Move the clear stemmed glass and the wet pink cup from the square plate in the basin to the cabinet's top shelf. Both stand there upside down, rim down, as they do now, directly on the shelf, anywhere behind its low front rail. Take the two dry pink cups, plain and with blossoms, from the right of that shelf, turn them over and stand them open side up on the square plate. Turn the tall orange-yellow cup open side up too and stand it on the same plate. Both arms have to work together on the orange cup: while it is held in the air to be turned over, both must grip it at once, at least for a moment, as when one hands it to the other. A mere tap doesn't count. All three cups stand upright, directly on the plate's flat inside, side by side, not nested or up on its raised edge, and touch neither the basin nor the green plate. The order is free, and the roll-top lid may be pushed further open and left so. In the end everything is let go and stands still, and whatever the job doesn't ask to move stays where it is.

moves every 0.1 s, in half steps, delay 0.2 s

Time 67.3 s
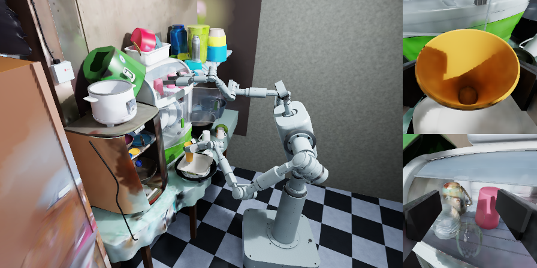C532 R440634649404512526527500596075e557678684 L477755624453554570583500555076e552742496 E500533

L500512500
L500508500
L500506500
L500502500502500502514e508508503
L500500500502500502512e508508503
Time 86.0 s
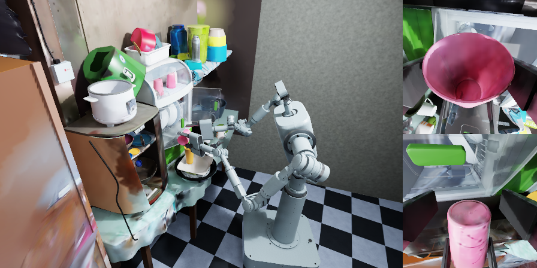C532 R475722629402515509515599496086e596756682 L468722605431513571484401503076e566757488 E500533

R501500508
R501500508
R501500506e494490515
Re492490515
R500496502500500500495
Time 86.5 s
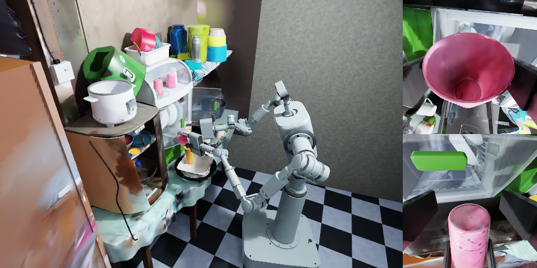C532 R475723631402516510515599496086e596756684 L468722605431513571484401503076e564756486 E500533

R500496502500500500495 Le489492491
R500494502 Le488492489
R500494502
R500494502
R500496502
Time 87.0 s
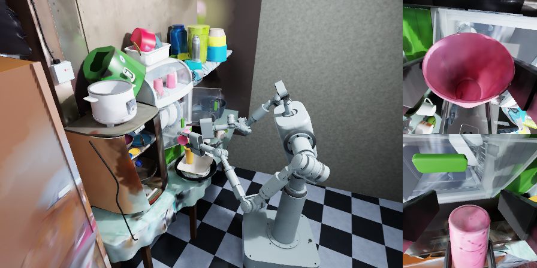C532 R475722631402515509515599496082e595755686 L468722605431513571484401503076e563755485 E500533

R500496502e490488514
R502496502e490486516
R500494502
R500494502
R500496502
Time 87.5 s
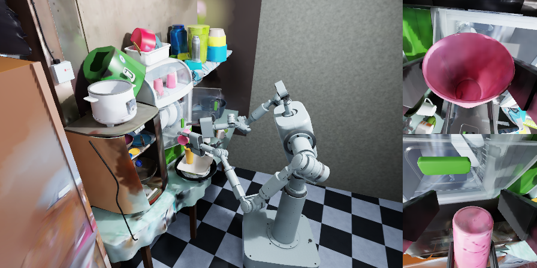C532 R475720632402515509515599496082e594753688 L468722605431513571484401503076e563755485 E500533

hold
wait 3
R498490500504502501500e492494499
R494464503518502502500e472476502
R493430505537504505500e450452505
R493396507550508509500e432430507
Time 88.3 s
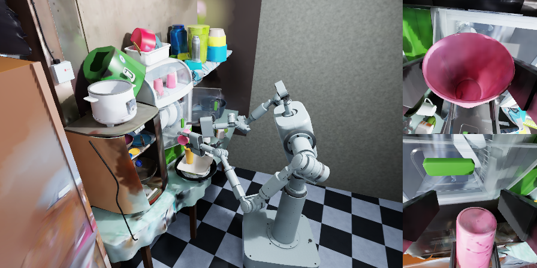C532 R475717633402514511515599503082e589748689 L468722605431513571484401503076e563755485 E500533

R495370511558512510500e420408507
R502348518564518511500e418390507
R513340520566522511500e424382506
R525336523562524512500e434376507
R533346522554526513500e448382505
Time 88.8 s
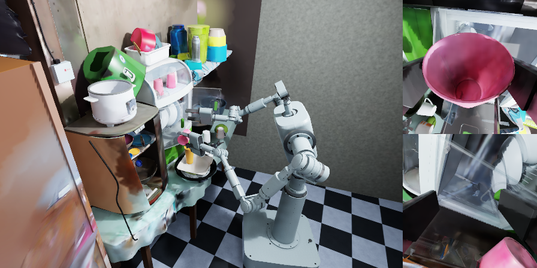C532 R476683638404495529512583554082e573727691 L468722605431513571484401503076e563755485 E500533

R535368521544526510500e462394503
R530402516533520507500e476420503
R521436509519512505500e486450504
R508476503506504501500e496480501
R502494500
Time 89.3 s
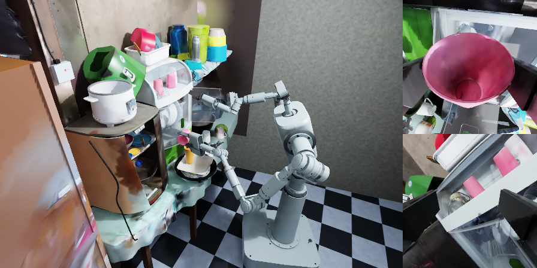C532 R483654643413475542520560577082e563704692 L468722605431513571484401503076e563755485 E500533

hold
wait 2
R489496510502504500500e500500498
R463484537509516493500e497494492
R433472574518530483500e492486487
R416468607523540475500e489482481
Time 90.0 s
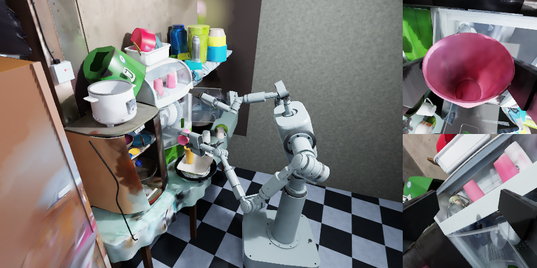C532 R480652647415476546527555579082e562701691 L468722605431513571484401503076e563755485 E500533

R409474634523544464500e489478479
R411486646520544457500e489476477
R423502646518540455500e489476477
R439516630514530456500e492480483
R457522601509522462500e494482487
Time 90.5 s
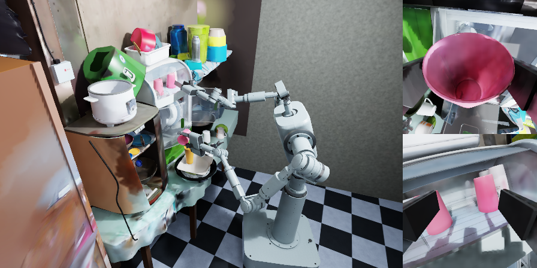C532 R457647682432489572570520569082e559696686 L468722605431513571484401503076e563755485 E500533

R478516560503514479500e497488490
R493506519501504494500e499496496
hold
hold
hold
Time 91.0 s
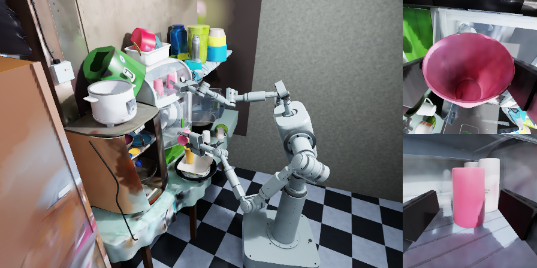C532 R451650696439497579579503561082e558693683 L468722605431513571484401503076e563755485 E500533

hold
L506506503496502501500e500500498
L523520507487506506500e505506495
L546538512479512511500e515512490
L563552516472518516500e520518483
L575558518468522519500e522518483
L579558517470524518500e522518483
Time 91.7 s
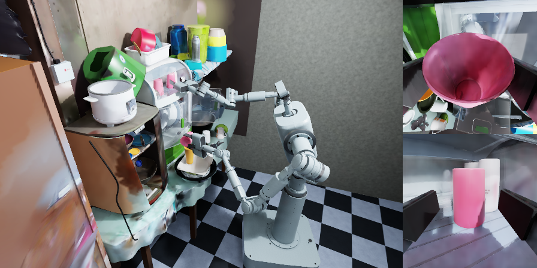C532 R451650696439497579579503561082e558693683 L474727607434517573492402516076e564757483 E500533

L575552514474522516500e522518485
L560542510480518513500e518514487
L537526507487512508500e511508492
L514510502496504503500e504502497
hold
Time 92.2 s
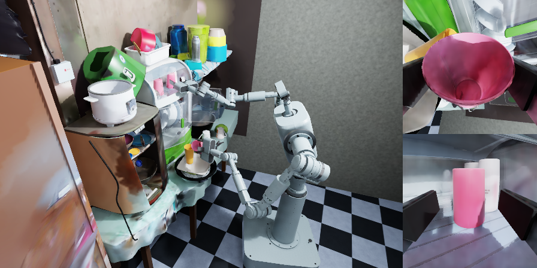C532 R451650696439497579579503561082e558693683 L493741611446528580512409540076e570761479 E500533

hold
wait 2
L500500500498500502500e498498500
L501504504493502507500e496498503
L503510508486506512500e495496509
L506514511480508517500e493494511
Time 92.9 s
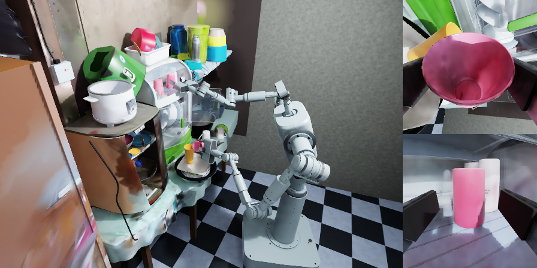C532 R451650696439497579579503561082e558693683 L494742612447528580514410541076e570761479 E500533

L506516515477510521500e492492513
L506520517471514526500e490492516
L506522517468516531500e488490518
L506522517466516533500e489490520
L508522517464518533500e489490522
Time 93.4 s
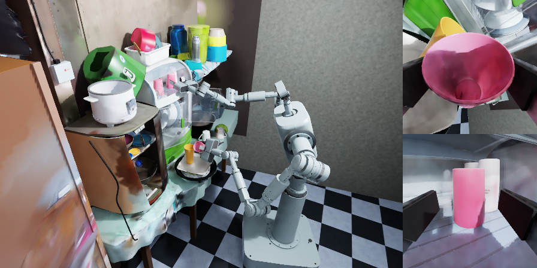C532 R451650696439497579579503561082e558693683 L495746615448535578536426557076e568759482 E500533

L509522519464520533500e487488522
L508520517466520531500e487488520
L508520515466520531500e489488520
L508518513468520529500e491488519
L508516511471518526500e492490517
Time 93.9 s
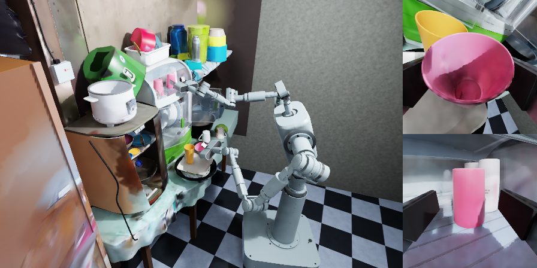C532 R451650696439497579579503561082e558693683 L498754620450546573568469567076e565756488 E500533

L505512509475516524500e492490515
L505512507480514517500e494492513
L503506504486510512500e495494509
L502502502491506507500e497496505
Le498498502
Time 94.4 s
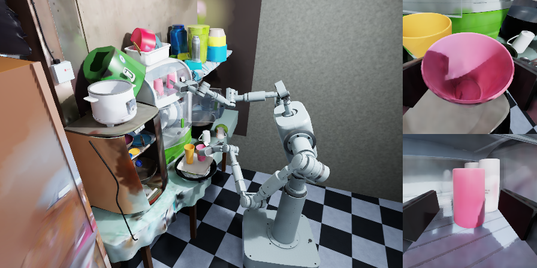C532 R451650696439497579579503561082e558693683 L499757622450553569580497560076e563754492 E500533

hold
hold
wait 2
L502512500
L504524497
L507528495e539530507
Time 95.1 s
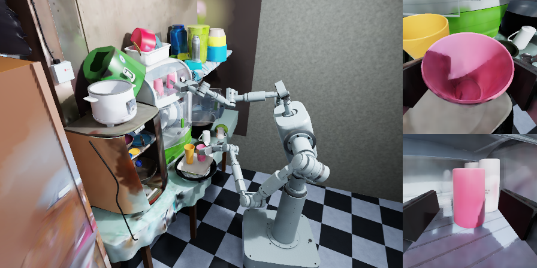C532 R451650696439497579579503561082e558693683 L500758622450553569581499559076e564755492 E500533

L507528495e548534512
L506522499
L502514500
L500510500
L500508500e521512509
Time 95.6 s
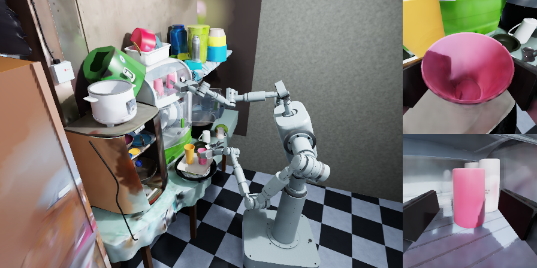C532 R451650696439497579579503561082e558693683 L501764621451554569581499559076e570759493 E500533

L500504500e524514511
L502502500500500500514
L500502500500500502512
hold
hold
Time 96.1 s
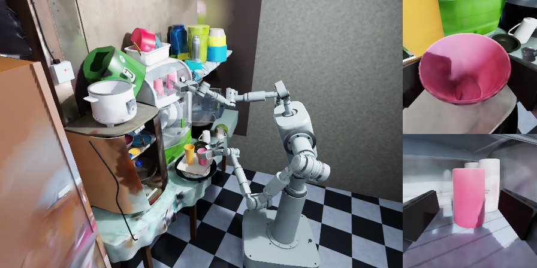C532 R451650696439497579579503561082e558693683 L501765622450553569581500559088e573761495 E500533

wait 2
L503490494
L507478489
L509474489
L509476491
L509476491
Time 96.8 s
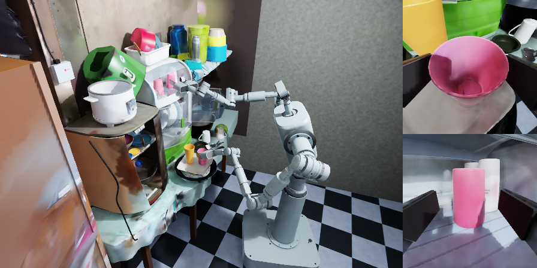C532 R451650696439497579579503561082e558693683 L502762619450553568581500559088e573761494 E500533

L509476489e507504505
L507476489e509504507
L509478491
L503488495
hold
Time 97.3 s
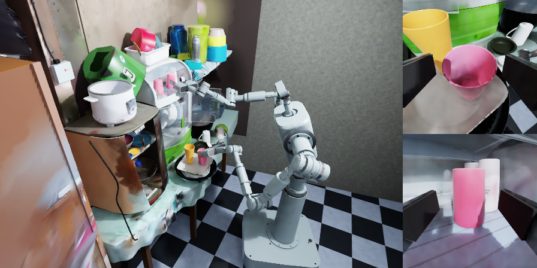C532 R451650696439497579579503561082e558693683 L504756617450553568581500559088e573761494 E500533

hold
hold
L500498500502498498500e500500500
L496492499507496495500e502500500
L492486497513492490500e504502499
L487480496518486483500e506504501
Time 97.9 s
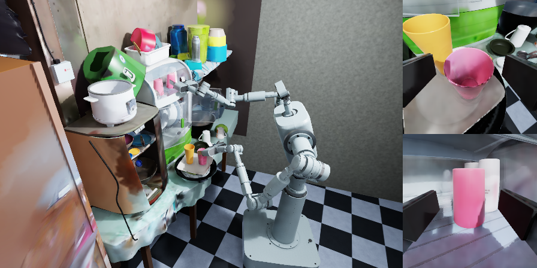C532 R451650696439497579579503561082e558693683 L504755617450552569580498560088e573761494 E500533

L485474496526482480500e508504501
L481468493531478478500e510506499
L478466489533476473500e510506501
L476462485536476471500e512506502
L473460483540474468500e514508500
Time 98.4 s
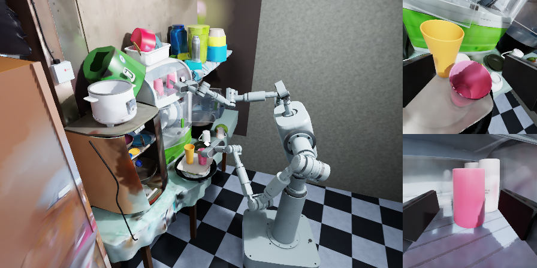C532 R451650696439497579579503561082e558693683 L500748615447545572565467568088e575762494 E500533

L471458480542474468500e514508500
L470456476544476468500e514508500
L470458474544476466500e514508500
L470460472544476466500e514506502
L470460470544478468500e516508500
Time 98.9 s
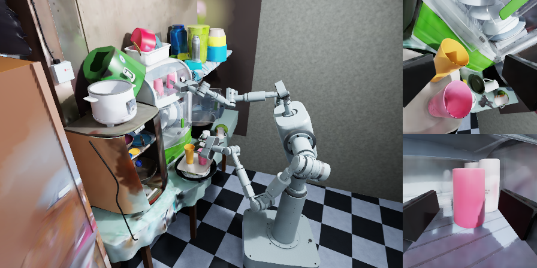C532 R451650696439497579579503561082e558693683 L492736609441532574531424557088e579764494 E500533

L471462468544480470500e516508500
L473464467541482472500e514508500
L478470469537484473500e512506500
L480472470533486477500e510506501
L482478474530490482500e510504499
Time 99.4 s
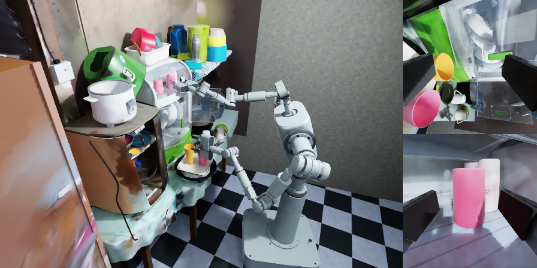C532 R451650696439497579579503561082e558693683 L484725601435520573498403524088e583766495 E500533

L485484478524492485500e508504499
L490488483516494488500e506502501
L495492491509496493500e502500502
L497496496e502500500
hold
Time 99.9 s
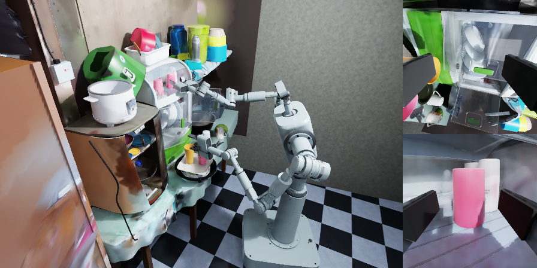C532 R451650696439497579579503561082e558693683 L481721596432514572485401506088e584767495 E500533

hold
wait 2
R493498509
R487498520
R485498522
R485498522
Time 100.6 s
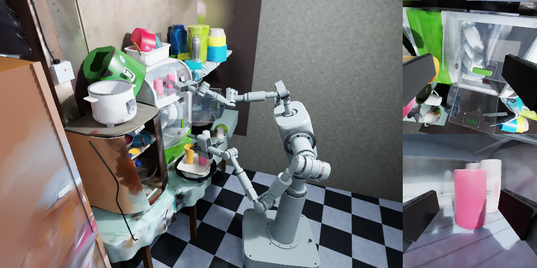C532 R450649697438497579579503562082e558693684 L481721596432514572484401504088e584767495 E500533

R485498520
R485498522
R485496522
R485496522
R485496522
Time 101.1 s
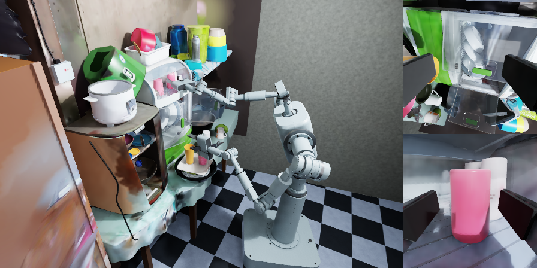C532 R445649703439497579579503562082e558691685 L481721596432514572484401504088e584767495 E500533

R485498522
R488500518
R492498513
R497498506500500498495
R500500502500500498495
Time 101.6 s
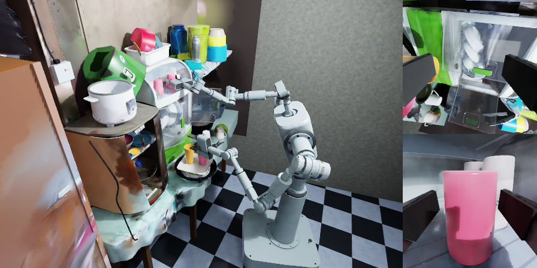C532 R442648707439497579579503562082e558689685 L481721596432514572484401504088e584767495 E500533

R500500500500500500492
R500500500500500500492
R500500500500500500492
R500500500500500500492
R500500500500500500492
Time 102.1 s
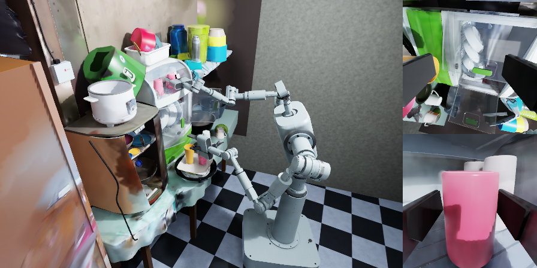C532 R441648708438498579579503562069e558689685 L481721596432514572484401504088e584767495 E500533

R500498500500500500492
R500500500500500500492
R500500500498500500495
R500500500500500500495
R502496500500500500506
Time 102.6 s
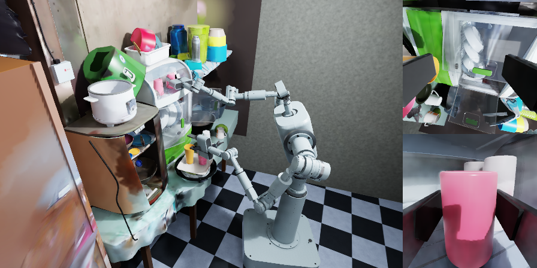C532 R441648708438498579579503562064e558689685 L481721596432514572484401504088e584767495 E500533

R504492497
R511494490
R520498485
R522500485
R522502485
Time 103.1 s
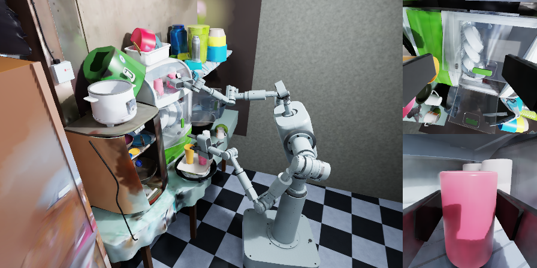C532 R444647707439498579579503561064e558689686 L481721596432514572484401504088e584767495 E500533

R518500487500500502500
R516500488
R520502487
R522500485
R522500483
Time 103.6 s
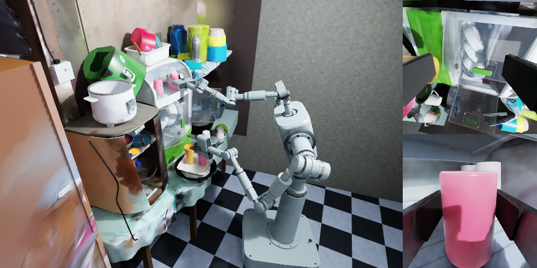C532 R449647703439498579579504561064e558691687 L481721596432514572484401504088e584767495 E500533

R516500488
R517496492503500504500
R523492491505502505500
R525492489505502505500
R523492489503500506500
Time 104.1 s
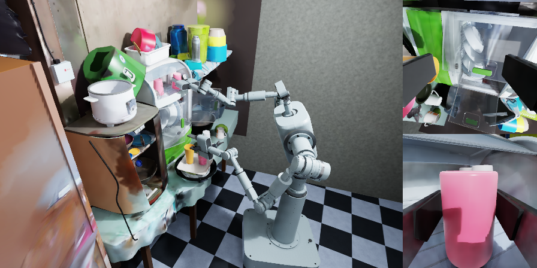C532 R455646699439495579579504561064e559694688 L481721596432514572484401504088e584767495 E500533

R523492489503500506500
R525492489503500508500
R519494491
R511486492505500507500
R509478491508500511500
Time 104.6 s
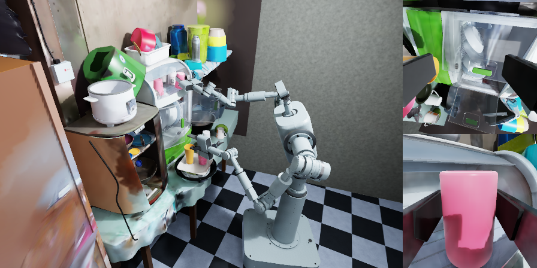C532 R461645697440490579579507561064e560696690 L481721596432514572484401504088e584767495 E500533

R511478488506500511500
R507484491503500508500
R503482494503500504500
R503476494
R503474492500502502500
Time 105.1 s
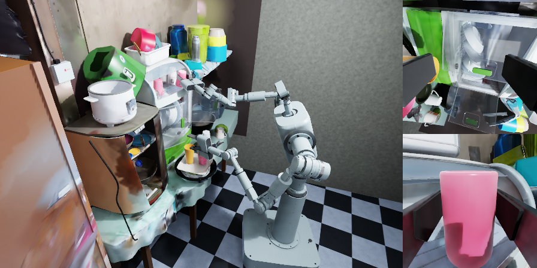C532 R463640695441481579579510561064e560696690 L481721596432514572484401504088e584767495 E500533

R501478494
R503480494
R507476491498498498500
R503484494
R500494498
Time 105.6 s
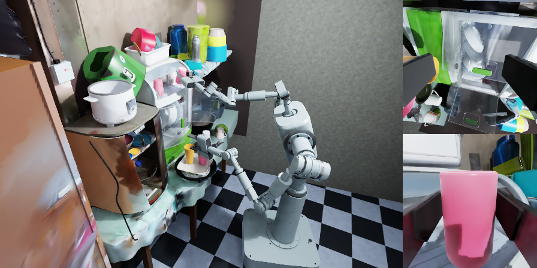C532 R464634693442481579579510561064e559693689 L481721596432514572484401504088e584767495 E500533

hold
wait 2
R504500487499498504500e500502500
R517502451494486515500e502510502
R532508409488472528500e505522503
R548516380481462537500e506528503
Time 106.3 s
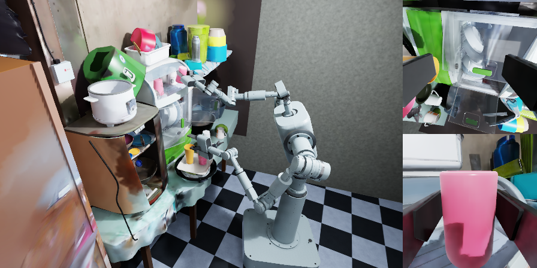C532 R466632688439480577575516564064e559693688 L481721596432514572484401504088e584767495 E500533

R562524366475456538500e506532503
R572530367473452536500e506532503
R573534383474454530500e509530505
R562530411478464519500e506524503
R541520446487478510500e504514499
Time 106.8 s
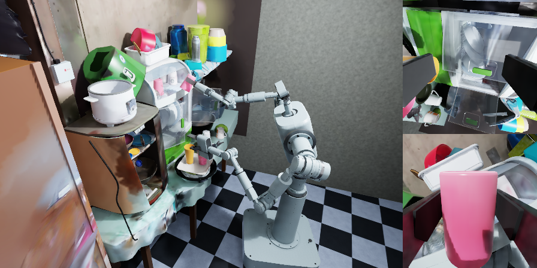C532 R483639654420471553533553578064e561699689 L481721596432514572484401504088e584767495 E500533

R515508480497492505500e502506502
R501502496
R500500500
hold
hold
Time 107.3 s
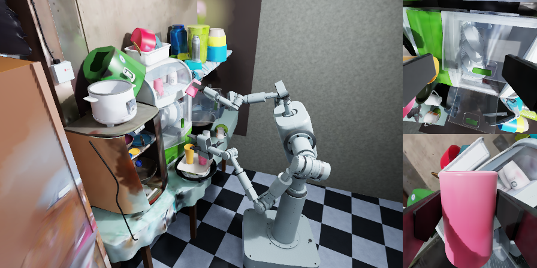C532 R488641647417470547523559578064e562703688 L481721596432514572484401504088e584767495 E500533

R493510493496496501500e501510496
R477542477486488500500e505542481
R460584459471480498500e515580462
R450624442459476496500e529610444
R446656433449474493500e545628431
R452680428440474490500e566640422
R462694433436478489500e584638418
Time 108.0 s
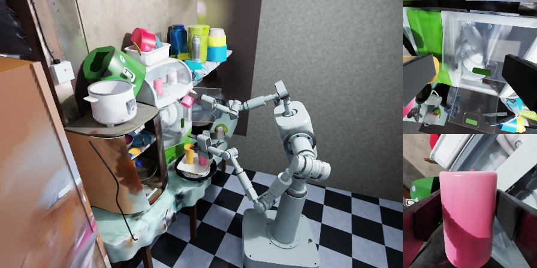C532 R477666635408484537510580559064e569724678 L481721596432514572484401504088e584767495 E500533

R473694437434482489500e596624418
R486686445438488488500e598604424
R498662456448494487500e592580433
R506626469460496489500e573556447
R508578483477498493500e547532471
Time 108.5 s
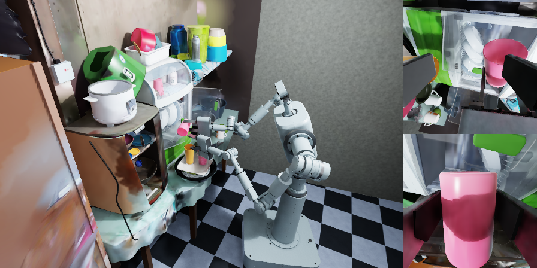C532 R471713619404510524512599507064e588752659 L481721596432514572484401504088e584767495 E500533

R503532495492500497500e516510488
R500504500
hold
hold
hold
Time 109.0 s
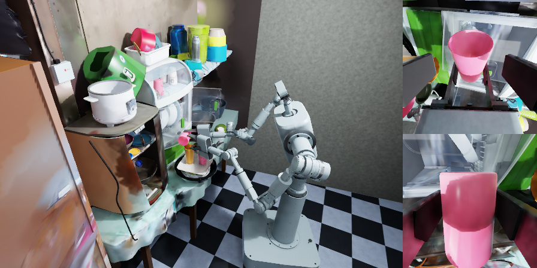C532 R471723617404515522515599497064e597758654 L481721596432514572484401504088e583766494 E500533

L491502505
L480502513
L476502515e465486481
L478502515e460486471
Re489494510 L479502511
Re488492514 L482502515
L482502519
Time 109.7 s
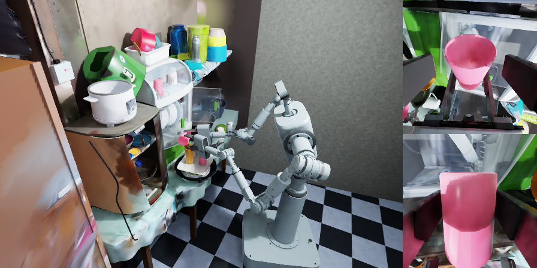C532 R471723617404515522515599496064e597758654 L475721598431514571484401504088e578764492 E500533

L480502519e470486488
L480504519e465482483
L480502517
L484502516
Re489492512 L488500514
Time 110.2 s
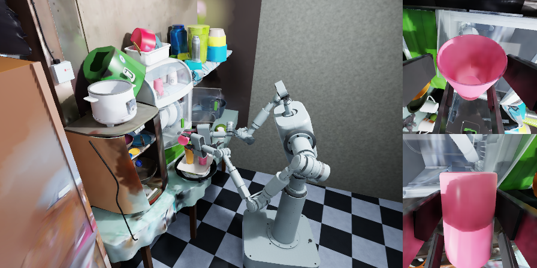C532 R471722617404515522515599496064e596758655 L470723604431514571484401504088e572761492 E500533

Re488492512 L489500510e478488487
L495500505502500502495e481490482
L498500500500500502495
L500502500498500500492
L500500500500500500492
